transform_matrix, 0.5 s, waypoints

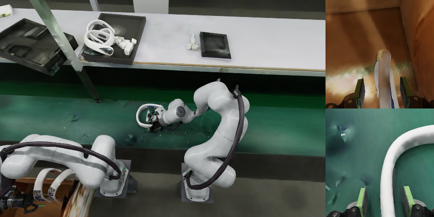R 322 71 40, 2 62 -79, 100 -4 0, 54. L -194 704 -47, 8 -78 -62, 99 2 10, 54. Camera -171 -46 1211, 49 2 -87, 5 -100 1
right matrix: 0.030 0.999 0.021 0.322 0.787 -0.037 0.616 0.071 0.616 -0.002 -0.787 0.040; gripper: 0.054
left matrix: 0.065 0.995 0.082 -0.194 0.624 0.024 -0.781 0.704 -0.779 0.102 -0.619 -0.047; gripper: 0.054

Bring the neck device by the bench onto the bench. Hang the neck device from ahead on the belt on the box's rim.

right matrix: 0.037 0.999 0.029 0.322 0.786 -0.047 0.617 0.069 0.617 0.000 -0.787 0.042
left matrix: 0.066 0.995 0.075 -0.194 0.626 0.018 -0.780 0.705 -0.777 0.098 -0.622 -0.047; gripper: 0.055
